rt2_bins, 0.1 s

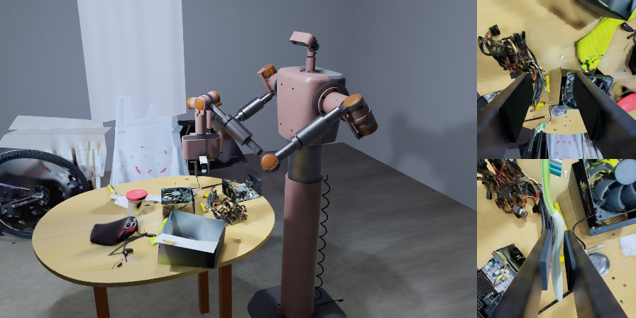R 472 -45 177, 13 28 -95, 89 -46 -2, 11. L 539 140 235, -2 -13 -99, 99 -13 -1, 36. Camera 950 1673 872, -32 -88 -34, -94 35 0

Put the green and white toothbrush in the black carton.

0 130 132 130 129 127 134 255 119 109 129 126 129 112 135
